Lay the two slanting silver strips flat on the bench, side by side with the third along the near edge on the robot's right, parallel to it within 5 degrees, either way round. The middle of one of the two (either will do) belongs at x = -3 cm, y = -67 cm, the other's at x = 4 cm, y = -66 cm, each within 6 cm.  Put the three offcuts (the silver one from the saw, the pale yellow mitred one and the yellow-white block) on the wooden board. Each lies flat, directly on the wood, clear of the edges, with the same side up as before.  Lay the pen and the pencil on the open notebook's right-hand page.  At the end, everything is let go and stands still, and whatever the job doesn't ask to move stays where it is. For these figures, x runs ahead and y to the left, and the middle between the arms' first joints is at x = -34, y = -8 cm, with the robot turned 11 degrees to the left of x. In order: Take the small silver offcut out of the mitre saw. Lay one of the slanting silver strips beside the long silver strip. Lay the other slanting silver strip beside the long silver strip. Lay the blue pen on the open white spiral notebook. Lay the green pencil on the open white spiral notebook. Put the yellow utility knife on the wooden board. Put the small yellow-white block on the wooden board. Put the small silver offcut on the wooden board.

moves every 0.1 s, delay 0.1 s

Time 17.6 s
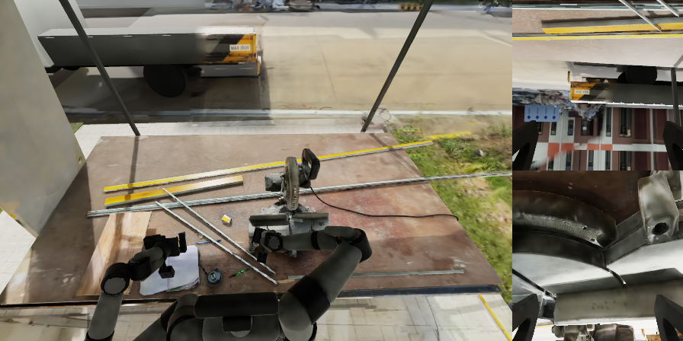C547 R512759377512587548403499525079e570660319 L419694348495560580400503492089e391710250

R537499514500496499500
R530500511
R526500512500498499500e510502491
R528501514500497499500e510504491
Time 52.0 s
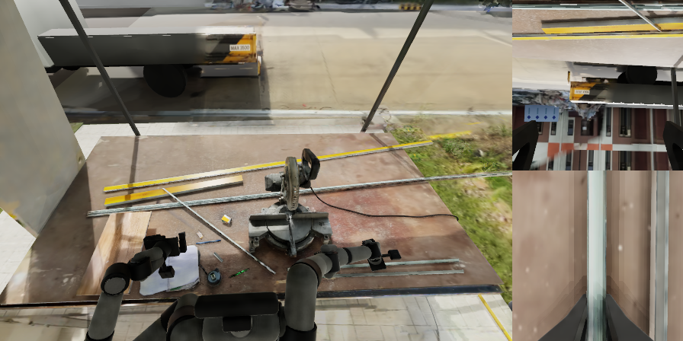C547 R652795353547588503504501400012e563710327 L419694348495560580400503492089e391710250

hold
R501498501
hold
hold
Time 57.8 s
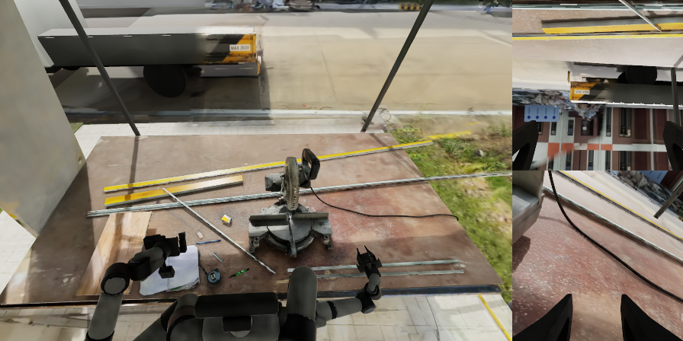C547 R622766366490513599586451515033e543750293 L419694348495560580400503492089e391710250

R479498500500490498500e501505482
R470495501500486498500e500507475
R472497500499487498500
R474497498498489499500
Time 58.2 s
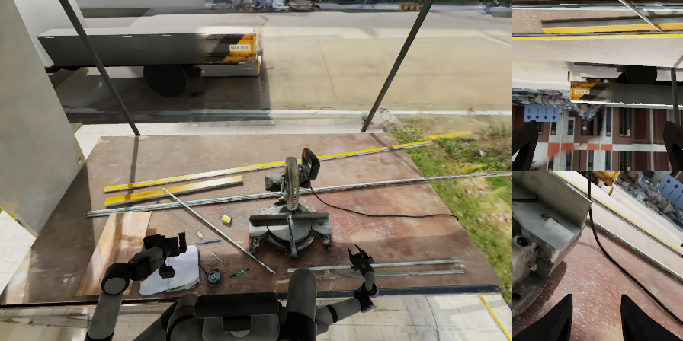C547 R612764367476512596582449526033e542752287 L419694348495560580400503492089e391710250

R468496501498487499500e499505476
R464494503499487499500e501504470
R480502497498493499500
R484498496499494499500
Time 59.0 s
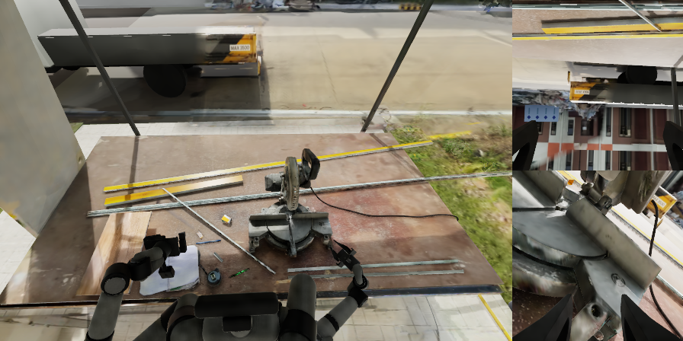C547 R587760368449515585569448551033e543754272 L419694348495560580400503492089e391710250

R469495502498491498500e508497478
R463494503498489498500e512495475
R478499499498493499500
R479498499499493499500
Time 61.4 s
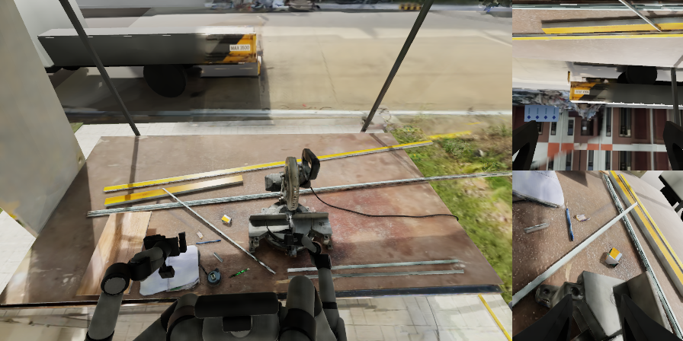C547 R515747372408528527509448585033e561747269 L419694348495560580400503492089e391710250

R471498505499494497500
R465497506499493497500
R478495506500495497500
R479497507499497497500
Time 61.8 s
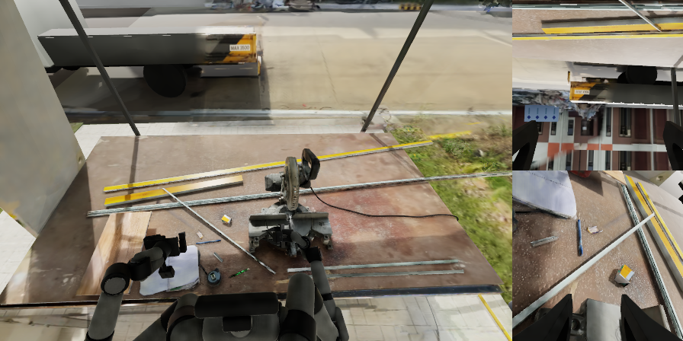C547 R503747373407531518499449586033e563746275 L419694348495560580400503492089e391710250

R472501508498497496500
R465499507499496496500
R479497508500498497500
R479498509499500497500e503496517
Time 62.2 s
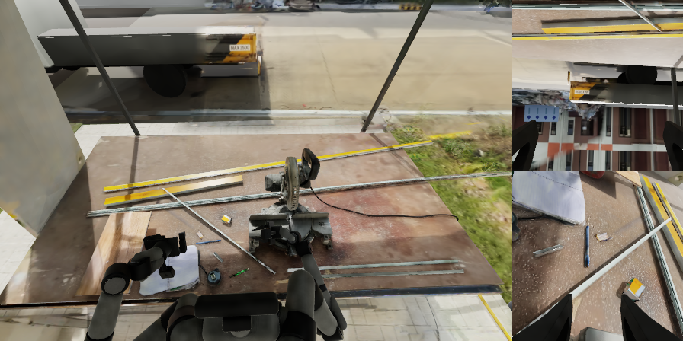C547 R491747374408537511491452587033e563745283 L419694348495560580400503492089e391710250

R472503511497502495500e500496520
R467504511497501494500
R480501511499502496500
R480503513498505496500
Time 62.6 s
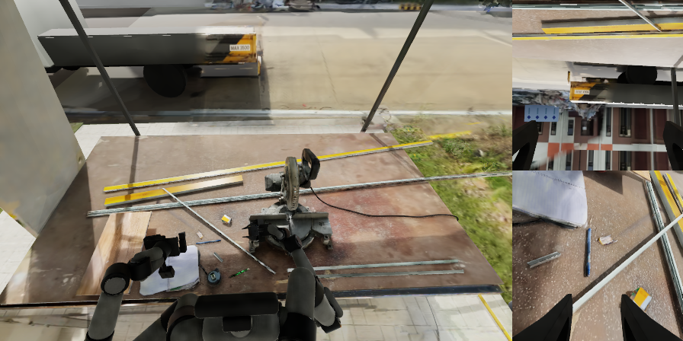C547 R479748376410543510488455589033e562744290 L419694348495560580400503492089e391710250

R476510516496508493500
R468510514495508493500
R474511520494512492500
R475515521493515491500
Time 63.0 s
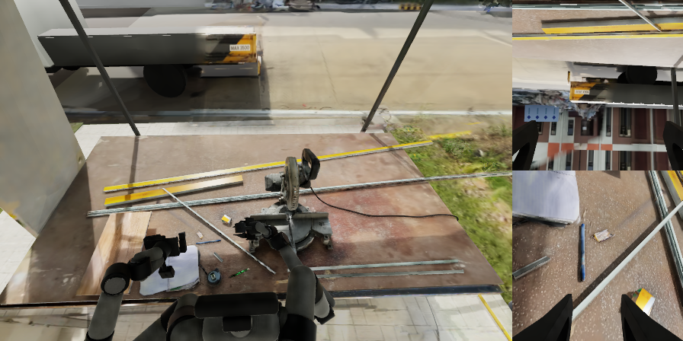C547 R468752381416552516493462592033e557744297 L419694348495560580400503492089e391710250

R486510514496510495500
R489509513496510496500
R489515517493515493500
R482519515491516493500
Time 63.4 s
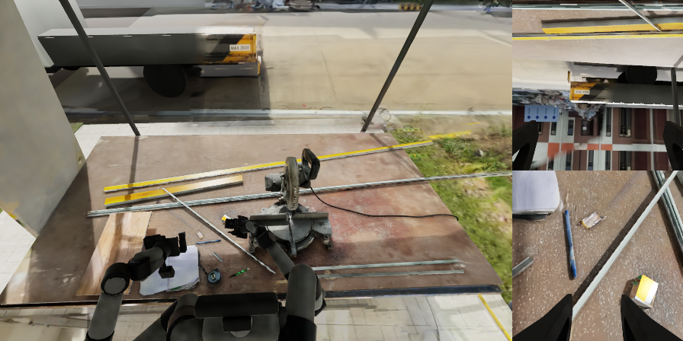C547 R461757386426562524506470595033e550744303 L419694348495560580400503492089e391710250

R484515518492517494500
R486517519491518494500
R484518517491517494500
R484517517491516495500
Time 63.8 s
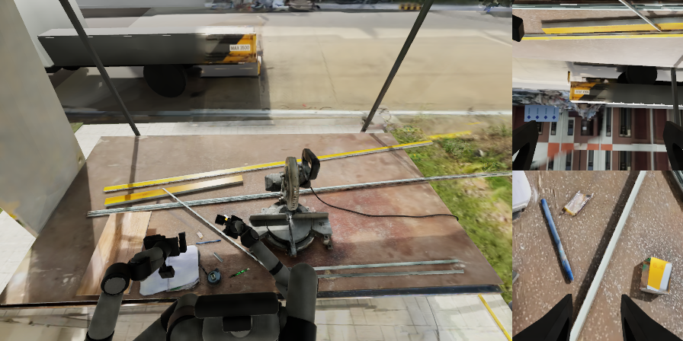C547 R455766392439573531527482595033e537744310 L419694348495560580400503492089e391710250

R483517517490516495500
R483518517489516496500
R481516516490515497500
R488509511494510498500
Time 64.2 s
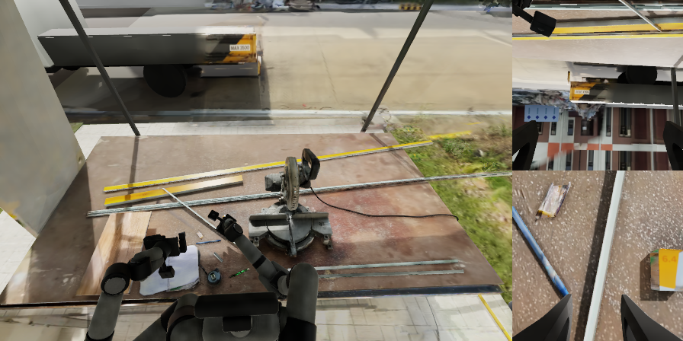C547 R447774397452582532546493588033e521741316 L419694348495560580400503492089e391710250

R493509510496507499500
R495513510495507498500
R495515509495507498500
R494509507496506499500
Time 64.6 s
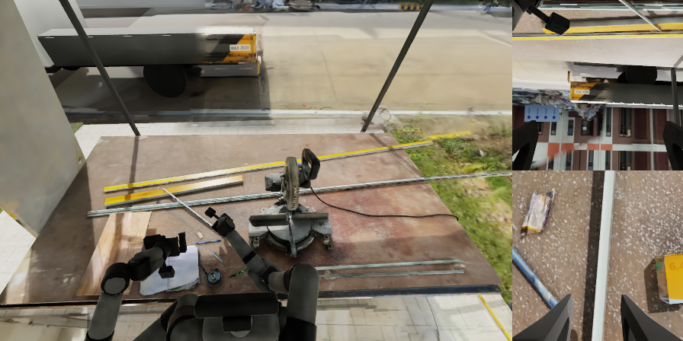C547 R443778401458585530555498584033e511737319 L419694348495560580400503492089e391710250

R496507506497505500500
R498508504498504499500
R499509503
R499510503
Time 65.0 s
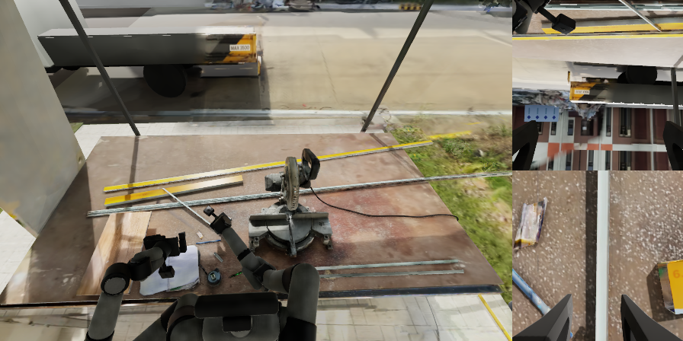C547 R441780403460587530560500580033e505734320 L419694348495560580400503492089e391710250

R499510503
R500510503
R500507502
R502505501
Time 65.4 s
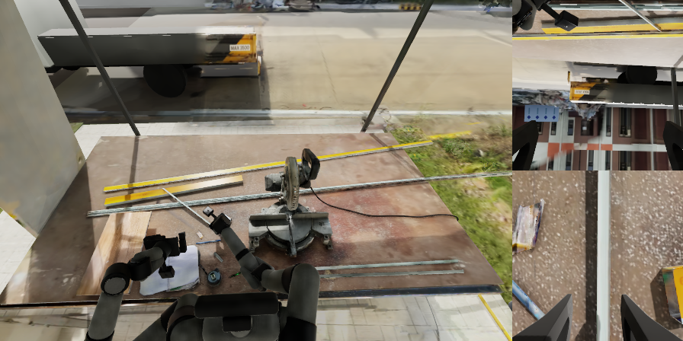C547 R440783404460587530560500580033e504733321 L419694348495560580400503492089e391710250

R502503501
R502503501
R502503501
R502503501
R502503501
R501502501
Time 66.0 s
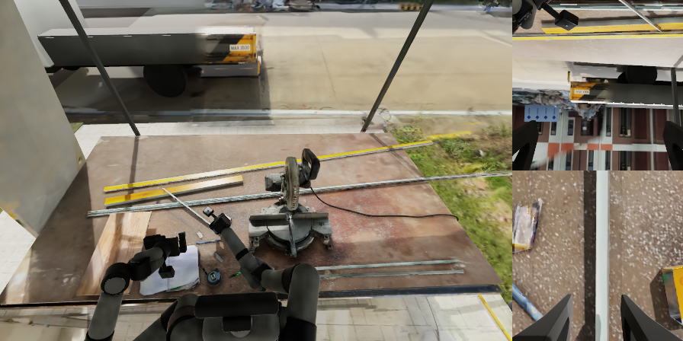C547 R440783404461587530560500580033e503733321 L419694348495560580400503492089e391710250

hold
hold
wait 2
R497508503
R495515506500499500500
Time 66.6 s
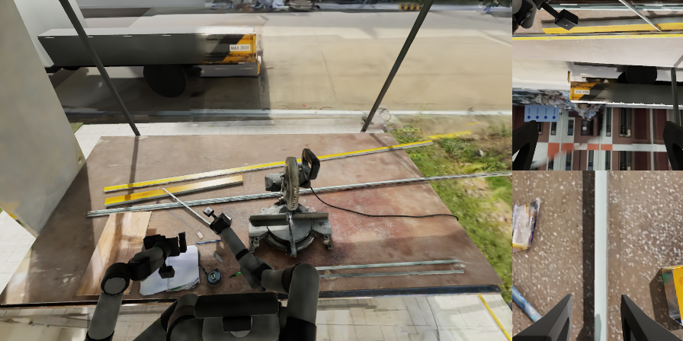C547 R440784404461587530560499580033e503733321 L419694348495560580400503492089e391710250

R494515505
R494510505
R494506505
R495503505
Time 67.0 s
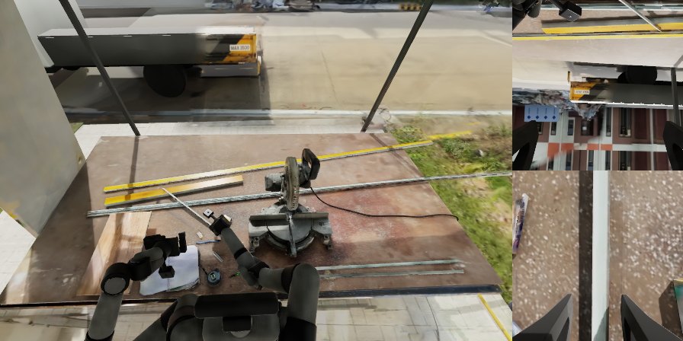C547 R438791406461587529560500580033e500731322 L419694348495560580400503492089e391710250

R497503504
R497503504e502492508
R497503504e502491509
R498503504
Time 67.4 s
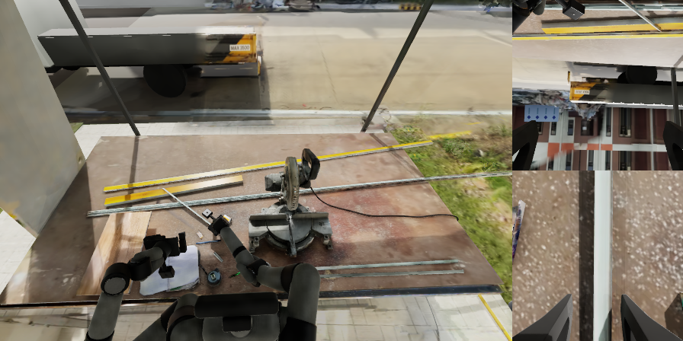C547 R436793407460587529560500580033e499729324 L419694348495560580400503492089e391710250

R500504503
R498501501
R499498501
R499497502
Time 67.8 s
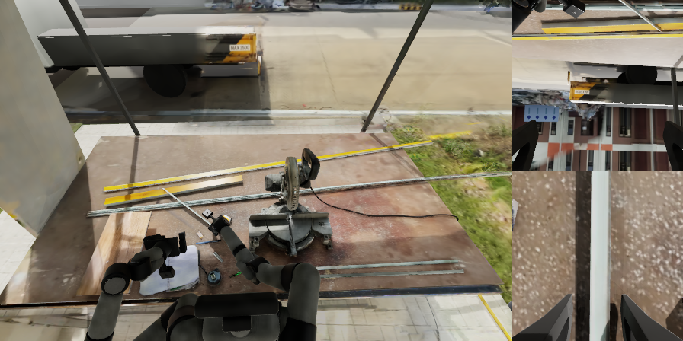C547 R436794407461587529560500580033e499727325 L419694348495560580400503492089e391710250

R499498501
R499498501
hold
hold
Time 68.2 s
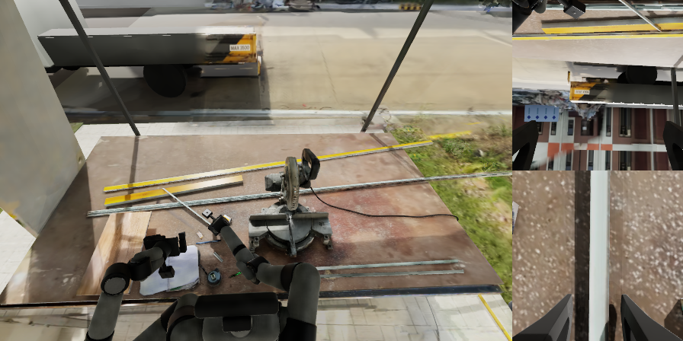C547 R436794408461587530560500580033e499727325 L419694348495560580400503492089e391710250

hold
R500500500500500500467
R500500500500500500467
R500500500500500500482
R500500500500500500489
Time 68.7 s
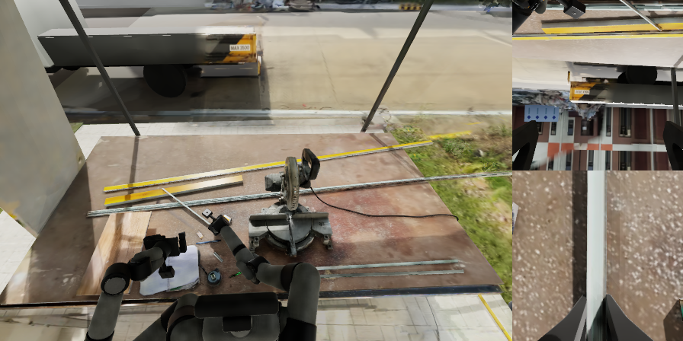C547 R436794408461587530560500580012e499727325 L419694348495560580400503492089e391710250

R500500500500500500489
R500500500500500500489
R501475499
R501451499500499501490
R506439497499496503490
R513443492499494503490
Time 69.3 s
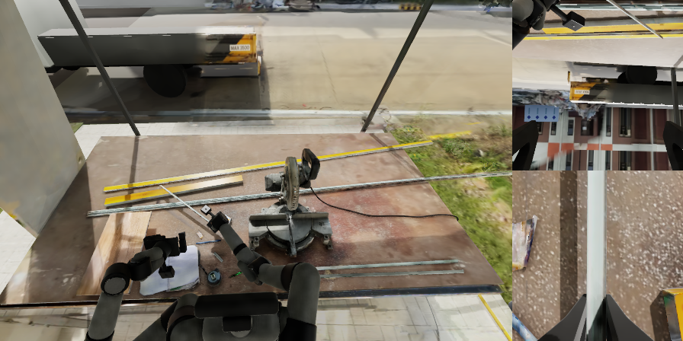C547 R436781407459587529559501581012e502728326 L419694348495560580400503492089e391710250

R522450488498492502490
R525453485497490502490
R526450486498490502490
R525448487499489503490
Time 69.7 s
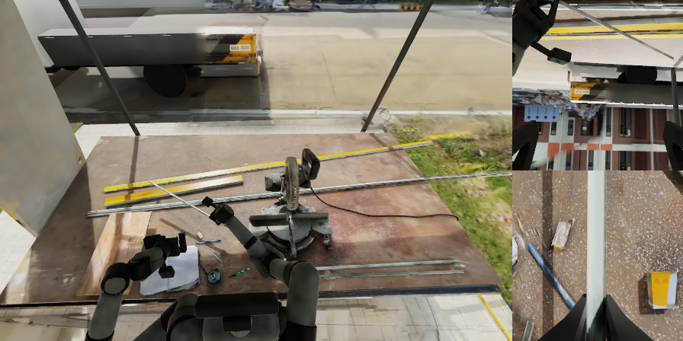C547 R442758403451585521548506588012e516725331 L419694348495560580400503492089e391710250

R525450484498488503490
R528451484497489502490
R528450484496489503490
R528448485496489504490
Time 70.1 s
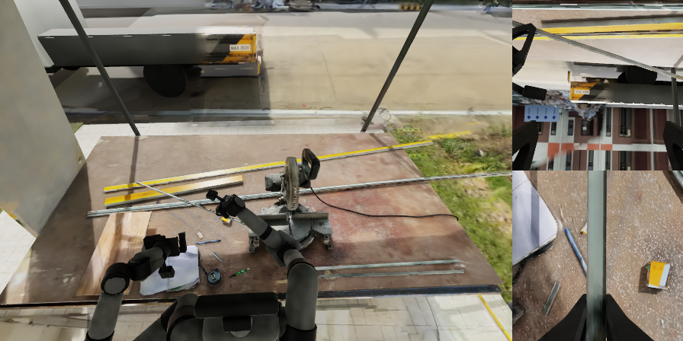C547 R451737396444582509531511594012e532716337 L419694348495560580400503492089e391710250

R530448485497490503490
R530450484497489503490
R519470491498494502490e525474501
R509491499e512487500
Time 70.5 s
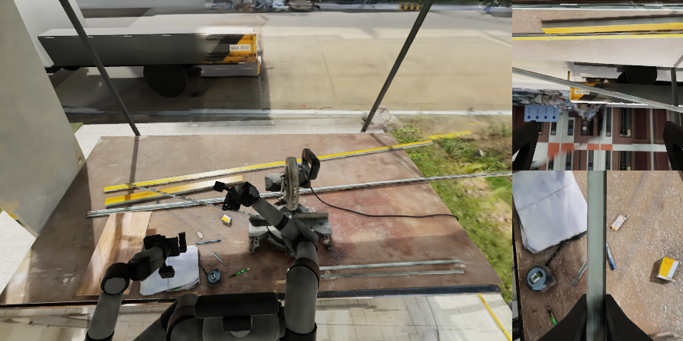C547 R461716390439579496516518597012e544704340 L419694348495560580400503492089e391710250

R503503500
R501503499
R501502499
R501502499
R501502499
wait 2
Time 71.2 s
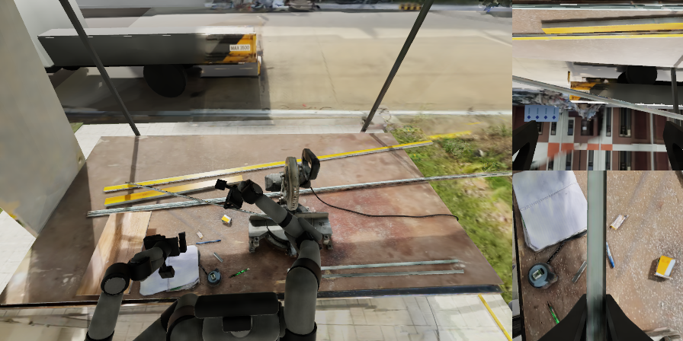C547 R462715390438579496516517597012e547701340 L419694348495560580400503492089e391710250

hold
R514481493499497501490
R527461486498493503490
R539449488501495505490
R542452489502498505490
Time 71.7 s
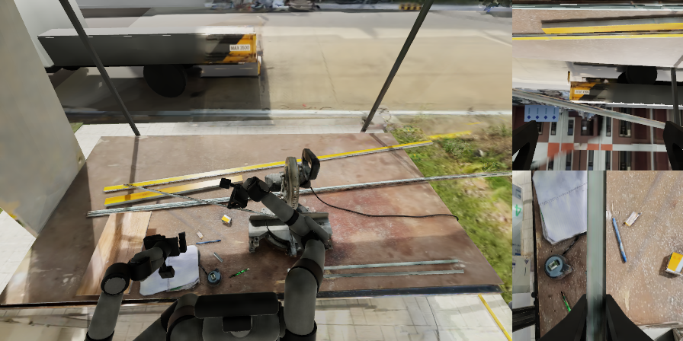C547 R469706387437577490509521597012e554697339 L419694348495560580400503492089e391710250

R545464486500500505490e540481480
R549469487501502506490e542484476
R547477494503506504490
R539486496503507503490
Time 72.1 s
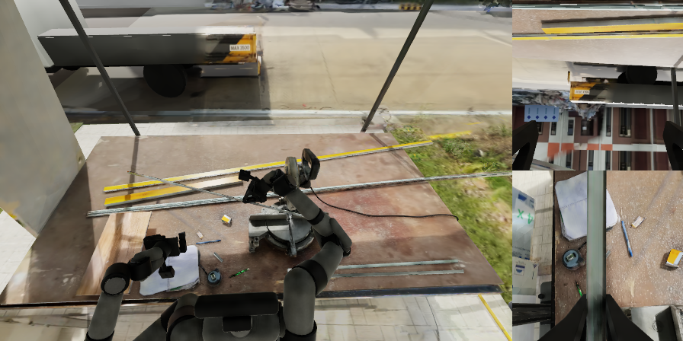C547 R487690382430571491507520598012e568690332 L419694348495560580400503492089e391710250

R533492493501506504490
R523494494500504503490
R526497497500506502490e518499482
R530496494501507504490e521502477
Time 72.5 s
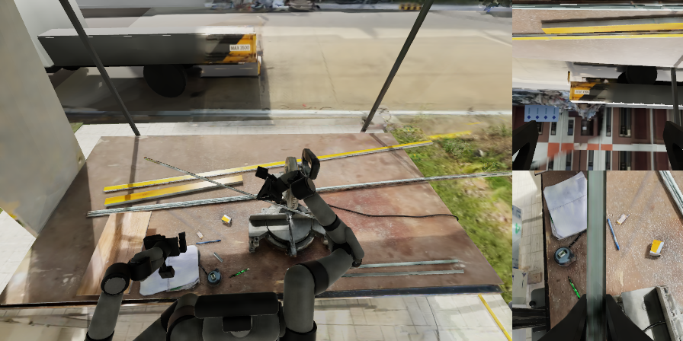C547 R499686380426567497513518597012e577692325 L419694348495560580400503492089e391710250

R540494500505511503490
R526500499502507502490
R524504497502507502490
R531502497503509503490e513512476
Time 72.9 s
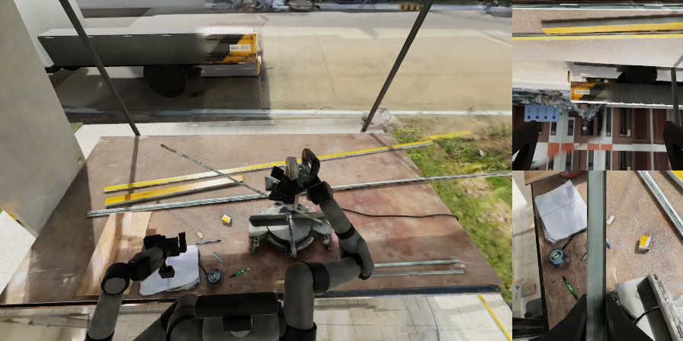C547 R512684380423563508523515596012e583695318 L419694348495560580400503492089e391710250

R537502498504512503490e514511472
R526505500502508501490
R525506499503508501490
R530504498505510502490
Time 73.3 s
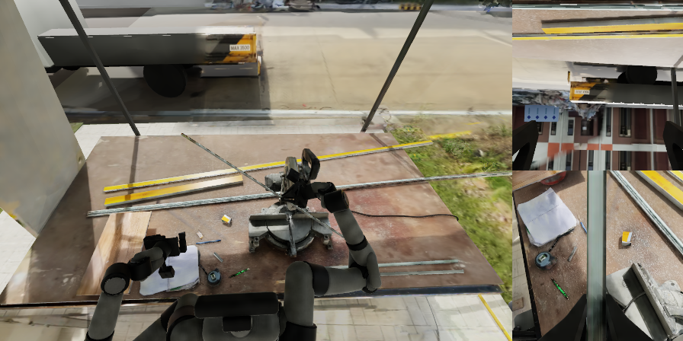C547 R525684380423559523535510593012e588701308 L419694348495560580400503492089e391710250

R536505499505512503490
R520507498501506502490e505507480
R521505499503507502490e505505479
R532503500505511501490
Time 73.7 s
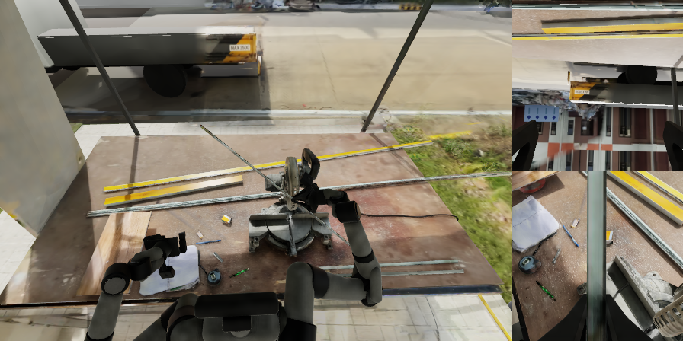C547 R534685379424556533544507589012e589707301 L419694348495560580400503492089e391710250

R541505502505514502490
R524507500502508502490
R525504500504508502490
R532501499506510501490e498511480
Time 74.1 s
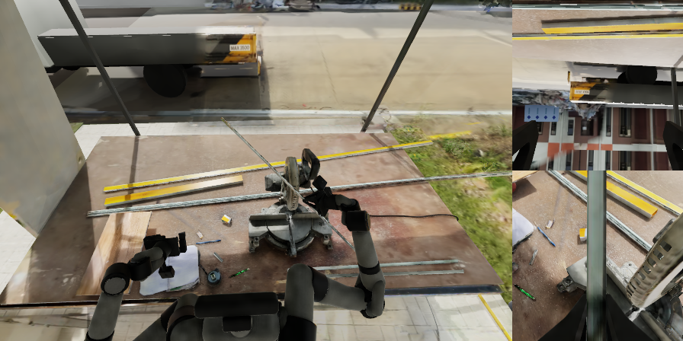C547 R547686380430552548557501582012e589712293 L419694348495560580400503492089e391710250

R538503499506512502490e497512478
R525506501503508502490
R525504500503508501490
R534501500506511500490
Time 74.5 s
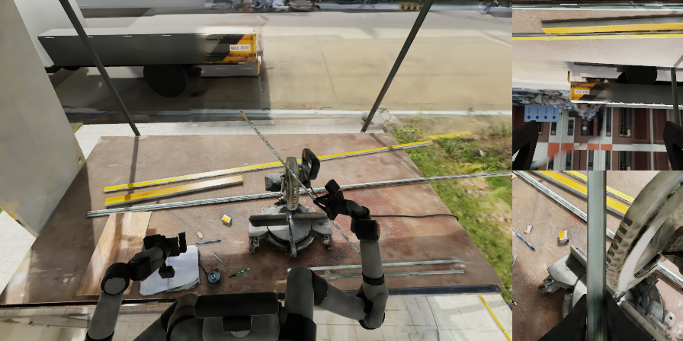C547 R557688380434548558565499576012e588716288 L419694348495560580400503492089e391710250

R542502500507513501490
R528504500504509502490
R529502499505509501490e497507487
R535500499507511499490e496507486
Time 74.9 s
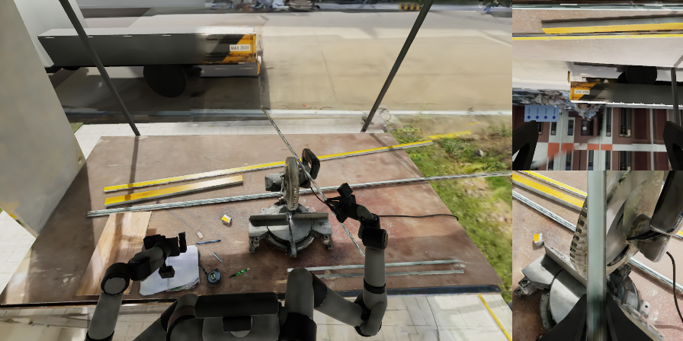C547 R569689380442543569574494566012e586721284 L419694348495560580400503492089e391710250

R541504499506513500490
R527504499504509500490
R531501498505509500490
R536500499506511499490
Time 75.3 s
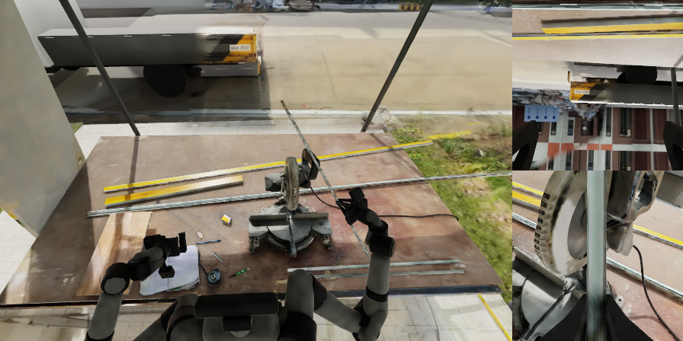C547 R581690381451538579582489556012e584724279 L419694348495560580400503492089e391710250

R543501498507513500490
R530502498505509500490
R531502497505510499490
R535501497506511498490
